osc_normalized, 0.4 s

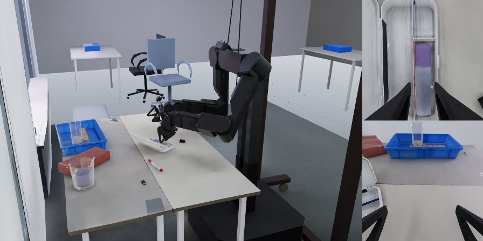R 444 -227 96, 93 1 -36, 2 -100 2, 99. L 439 4 39, 20 -37 -91, -88 -48 0, 34. Camera 936 1691 797, -32 -88 -34, -94 34 0

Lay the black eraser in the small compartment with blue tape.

[0.000, 0.000, 0.000, 0.000, 0.000, 0.000, -0.98, 0.000, -0.002, -0.001, 0.003, -0.002, 0.001, 0.45]
